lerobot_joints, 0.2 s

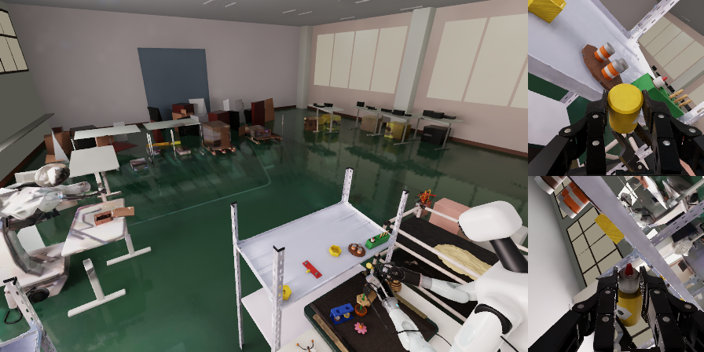R joints 42 -65 -60 62 45 -35 31, 562 -8 301, 84 54 -2, -35 50 -79, 20. L joints -28 69 32 -77 -18 22 41, 556 43 335, 90 -43 3, -31 -62 72, 31. Camera -117 1122 1421, 79 -45 -42, -49 -87 0
{"right_j1.pos": 42.3, "right_j2.pos": -65.4, "right_j3.pos": -60.1, "right_j4.pos": 62.3, "right_j5.pos": 44.9, "right_j6.pos": -35.5, "right_j7.pos": 30.8, "right_grip.pos": 20, "left_j1.pos": -28.5, "left_j2.pos": 69.3, "left_j3.pos": 32.2, "left_j4.pos": -76.9, "left_j5.pos": -18.3, "left_j6.pos": 21.9, "left_j7.pos": 40.9, "left_grip.pos": 32}

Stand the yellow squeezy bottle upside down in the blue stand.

{"right_j1.pos": 42.3, "right_j2.pos": -65.5, "right_j3.pos": -60.1, "right_j4.pos": 62.3, "right_j5.pos": 44.9, "right_j6.pos": -35.6, "right_j7.pos": 30.8, "right_grip.pos": 0, "left_j1.pos": -28.5, "left_j2.pos": 69.4, "left_j3.pos": 32.2, "left_j4.pos": -77.0, "left_j5.pos": -18.1, "left_j6.pos": 21.6, "left_j7.pos": 41.3, "left_grip.pos": 0}
